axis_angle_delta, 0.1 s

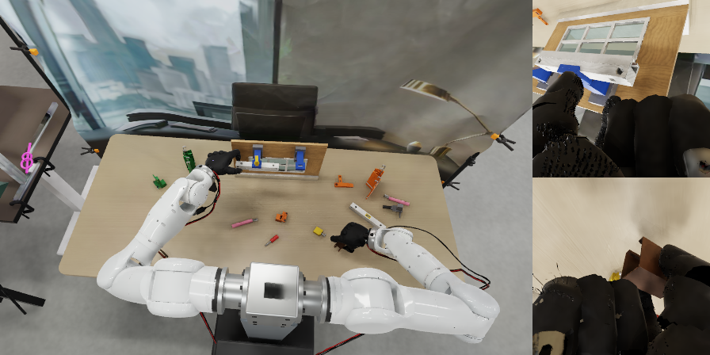R 288 -274 46, -23 18 -96, -73 -68 5, 24, tips -21 -134 203, -17 -163 197, -21 -125 110, -6 -125 109, 8 -117 98. L 499 147 252, 16 -79 -59, 98 19 1, 35, tips -20 121 207, -7 164 200, -19 123 108, -9 124 93, 8 116 92. Camera -135 20 1262, 50 2 -86, 7 -100 2

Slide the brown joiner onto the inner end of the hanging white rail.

right position: 0.4 1.6 4.2; rotation: -0.32 0.93 -0.19 8.1; gripper: 0.0; index: 0.0 0.0 0.0; little: 0.0 0.0 0.0
left position: -2.8 -3.2 1.0; rotation: -0.81 -0.59 -0.06 8.6; gripper: 5.9; thumb: -0.8 -0.8 0.2; index: -0.6 1.0 0.4
